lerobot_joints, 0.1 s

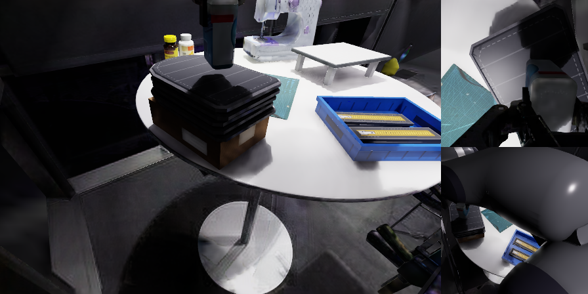R joints 17 23 13 -88 -3 111 44, 597 314 224, 1 0 -100, 23 97 0, 40. Camera 289 508 273, 64 -44 -63, -54 -84 4
{"j1.pos": 16.9, "j2.pos": 23.4, "j3.pos": 12.7, "j4.pos": -88.2, "j5.pos": -3.2, "j6.pos": 110.5, "j7.pos": 44.5, "grip.pos": 46}

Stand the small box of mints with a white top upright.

{"j1.pos": 16.9, "j2.pos": 24.2, "j3.pos": 12.9, "j4.pos": -85.9, "j5.pos": -2.7, "j6.pos": 108.4, "j7.pos": 44.1, "grip.pos": 0}
